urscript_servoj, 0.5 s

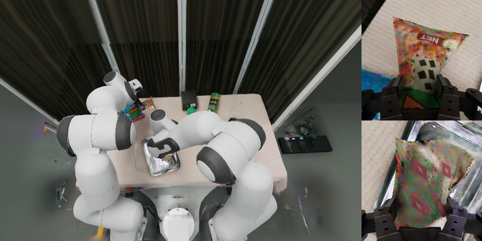R joints 31 15 10 -134 -6 148 137, 384 91 83, 0 -2 -100, -69 72 -1, 57. L joints -10 19 13 -119 -35 142 38, 624 244 155, 19 -28 -94, -81 -59 1, 41. Camera -102 -14 1135, 54 1 -84, 2 -100 0
servoj([0.5367, 0.2699, 0.1804, -2.3371, -0.1034, 2.5845, 2.3998]) # right
rq_move(85) # right
servoj([-0.1821, 0.3255, 0.2316, -2.0701, -0.6131, 2.4865, 0.6657]) # left
rq_move(132) # left

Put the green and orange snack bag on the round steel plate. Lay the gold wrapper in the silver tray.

servoj([0.5483, 0.3942, 0.1681, -2.2929, -0.1355, 2.6772, 2.4347]) # right
rq_move(86) # right
servoj([-0.1783, 0.3243, 0.2301, -2.0710, -0.6169, 2.4872, 0.6747]) # left
rq_move(133) # left
